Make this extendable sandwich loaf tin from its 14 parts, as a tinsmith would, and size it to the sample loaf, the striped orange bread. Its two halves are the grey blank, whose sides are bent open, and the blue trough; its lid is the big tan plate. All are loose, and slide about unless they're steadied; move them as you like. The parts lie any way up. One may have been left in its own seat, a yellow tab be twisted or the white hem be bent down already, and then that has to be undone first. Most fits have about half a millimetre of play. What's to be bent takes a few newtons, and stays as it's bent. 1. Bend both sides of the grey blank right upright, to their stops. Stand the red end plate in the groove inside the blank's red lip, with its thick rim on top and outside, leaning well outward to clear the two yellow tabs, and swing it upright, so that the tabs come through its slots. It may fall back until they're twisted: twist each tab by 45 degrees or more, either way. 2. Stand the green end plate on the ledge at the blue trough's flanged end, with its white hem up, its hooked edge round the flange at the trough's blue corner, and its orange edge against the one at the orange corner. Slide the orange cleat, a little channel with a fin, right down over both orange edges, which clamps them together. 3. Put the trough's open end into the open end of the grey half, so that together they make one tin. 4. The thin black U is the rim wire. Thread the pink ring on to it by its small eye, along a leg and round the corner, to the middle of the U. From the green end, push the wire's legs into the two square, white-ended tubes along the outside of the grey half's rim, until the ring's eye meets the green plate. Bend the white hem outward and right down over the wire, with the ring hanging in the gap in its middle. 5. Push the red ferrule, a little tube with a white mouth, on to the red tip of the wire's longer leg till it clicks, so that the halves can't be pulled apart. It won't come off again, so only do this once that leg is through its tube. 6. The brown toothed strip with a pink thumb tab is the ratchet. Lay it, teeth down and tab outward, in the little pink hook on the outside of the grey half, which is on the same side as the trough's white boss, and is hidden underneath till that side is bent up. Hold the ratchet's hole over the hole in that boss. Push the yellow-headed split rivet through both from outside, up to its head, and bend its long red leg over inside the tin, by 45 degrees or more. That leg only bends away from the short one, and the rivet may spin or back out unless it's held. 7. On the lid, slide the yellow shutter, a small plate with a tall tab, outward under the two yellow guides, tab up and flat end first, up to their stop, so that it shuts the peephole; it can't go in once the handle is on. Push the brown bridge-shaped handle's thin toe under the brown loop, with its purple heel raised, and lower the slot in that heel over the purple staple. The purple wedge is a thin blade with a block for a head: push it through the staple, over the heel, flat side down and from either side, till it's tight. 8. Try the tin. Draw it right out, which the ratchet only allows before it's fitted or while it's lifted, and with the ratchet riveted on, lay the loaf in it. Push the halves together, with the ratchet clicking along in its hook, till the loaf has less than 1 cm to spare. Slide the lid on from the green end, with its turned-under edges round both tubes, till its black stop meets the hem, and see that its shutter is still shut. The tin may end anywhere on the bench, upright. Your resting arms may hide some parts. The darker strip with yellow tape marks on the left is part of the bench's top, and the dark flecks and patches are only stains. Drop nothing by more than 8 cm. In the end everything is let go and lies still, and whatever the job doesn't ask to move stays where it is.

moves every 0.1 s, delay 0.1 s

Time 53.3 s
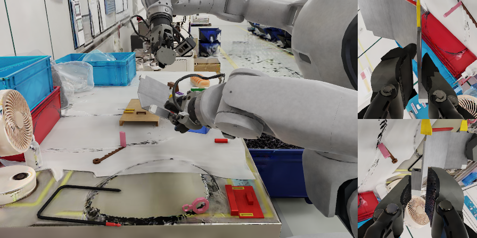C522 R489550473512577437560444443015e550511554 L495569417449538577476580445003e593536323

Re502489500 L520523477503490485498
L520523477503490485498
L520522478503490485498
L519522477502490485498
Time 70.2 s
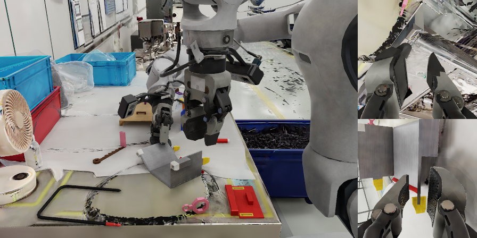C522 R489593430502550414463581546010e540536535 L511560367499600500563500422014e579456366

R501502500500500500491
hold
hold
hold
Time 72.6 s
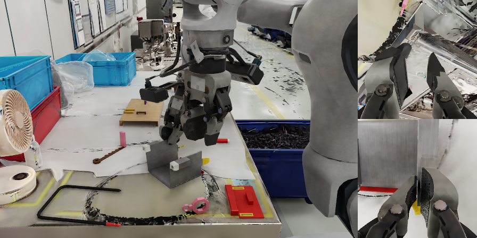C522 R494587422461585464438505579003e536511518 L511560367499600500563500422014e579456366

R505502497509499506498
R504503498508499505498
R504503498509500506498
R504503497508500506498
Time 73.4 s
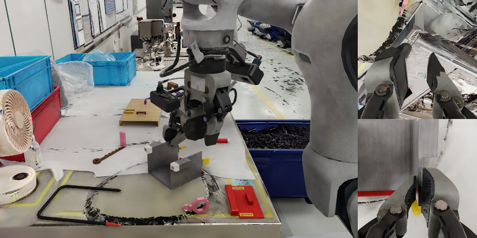C522 R495587421452584476438487578005e536506508 L511560367499600500563500422014e579456366

R501501504493500492497e499500516
R500501504498500497497
R500501503
R501501502
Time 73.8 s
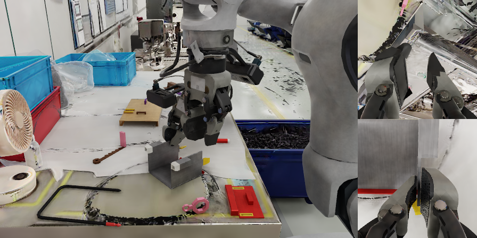C522 R495587421457585470437496578003e536506512 L511560367499600500563500422014e579456366

R501501502
R500501502
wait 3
R500501501500501499514
R500501501500501499513
R500501500500500500510
R499498499
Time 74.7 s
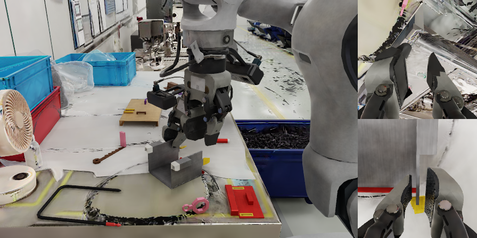C522 R496588422457586471438496578015e536506512 L511560367499600500563500422014e579456366

R500498499
R500498499
R500499498
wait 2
R501496500
R503493502
R506486505 L498506514
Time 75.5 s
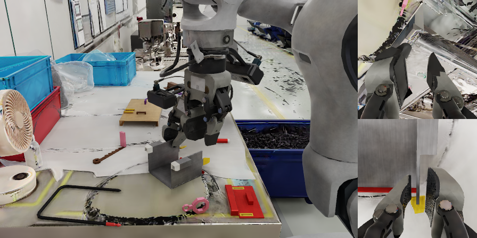C522 R496587422457585470438496578015e536505513 L511560367499600500563500422014e578456366

R508480508 L495512527
R507480507 L497513529
R499481514 L497514528
R493480522 L496515531
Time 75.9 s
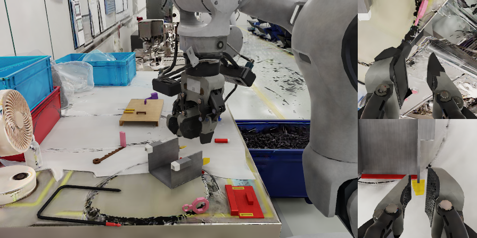C522 R499580425457585470437496578015e538501517 L509564378498600500564501423014e575457369

R491481522 L497513528
R488482524 L497513527
R487483526 L496513527500500500500
R485484526 L497512526e489502520
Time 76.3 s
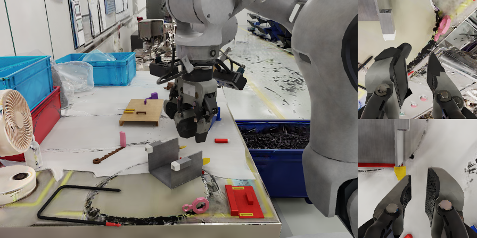C522 R495572434457585470437496578015e540497525 L508569389499600500563501423014e570459374

R490490517 L498508517e494500518
R496497508 L498506513
R500500503 L497506513
R501501502 L498506513
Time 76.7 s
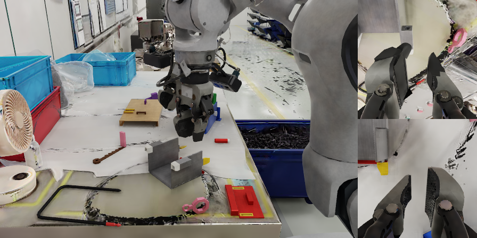C522 R493570438457585470438496578015e542495529 L508572396499600500563501423014e567459380

R500501502 L499505510
L499504508e498500513
L499504507e498499514
L499503505
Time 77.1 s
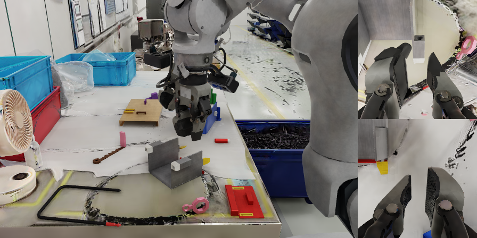C522 R493570439457585470438496578015e542495529 L507573400499600500563501422014e566460383

L499503505500500501500
L499503505
L500503506
L500502504
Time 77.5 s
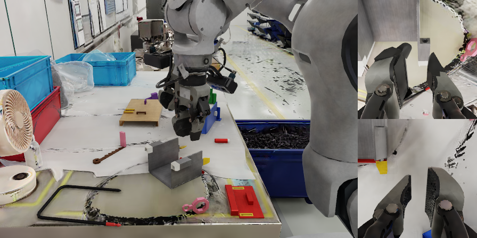C522 R493570439457585470438496578015e542495529 L507574402498600500563502423014e565460386

L500501501
Le500499506
Le500499506
hold
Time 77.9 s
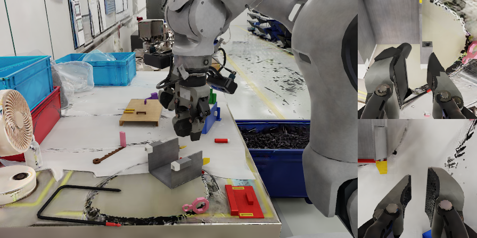C522 R493570439457585470438496578015e542495529 L507575402498600500563501422014e565460387

hold
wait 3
L500512500
L500522499
L502525499
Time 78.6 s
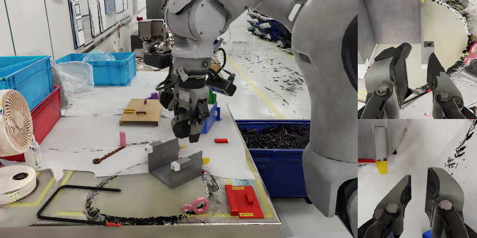C522 R493570439457585470438496578015e542495529 L506578402497600500563502422014e564461387

L502518499
L502514500
L501512500
L501511500e494506494
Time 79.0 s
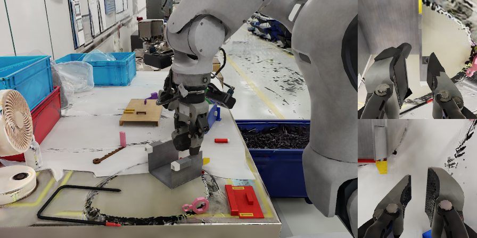C522 R493570439457585470438496578015e542495529 L506584402498600500563502422014e560464387

L501510500e495506494
L501508501
L501506500
L500506500
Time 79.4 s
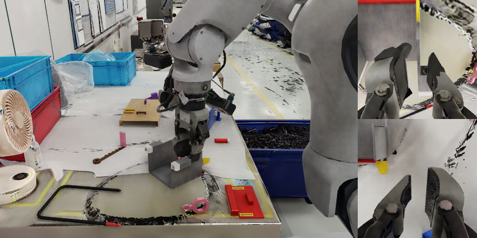C522 R493570439457585470438496578015e542495529 L507587402498600500563501422014e558466386

L500507500
L500507501
L500504501501500500485
L500501500501500500485
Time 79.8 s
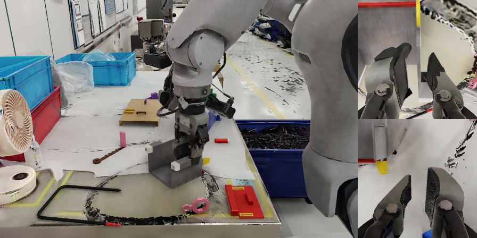C522 R493570439457585470438496578015e542495529 L507589402498600500563502422006e558467386

L501501500500500500494
hold
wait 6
R497487517 L503488504503497498498
R494475534 L505476508506495497498
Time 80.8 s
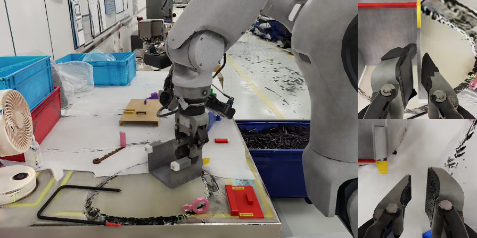C522 R493569441458586470437496577015e544494532 L508589402500600502564501423003e558466385

R489471539 L504475510509493497498
R491475534 L505481512510493496498
R493478530 L506486511509493496498
R496486517e507501516 L506486514510491496498
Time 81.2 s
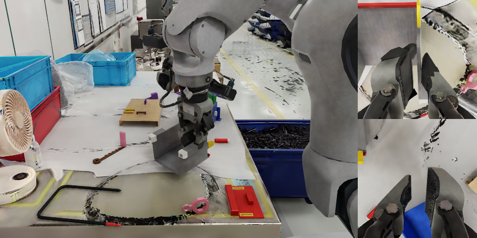C522 R490559455458586470437496578015e549490541 L511581406505599514572506430003e561464381

R498495506e501504507 L509486517513489494498
L511489518514489493498
L510492517514489493498
L511494517514489493498
